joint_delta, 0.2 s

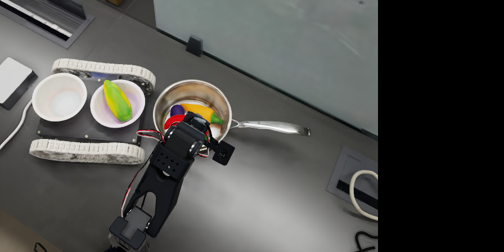R joints 3 14 -44 97 -89 -11, 297 19 115, 41 17 -90, 91 -4 41, 26. Camera 99 -63 667, 32 15 -93, 50 -87 3

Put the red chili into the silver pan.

R483614419466474496474
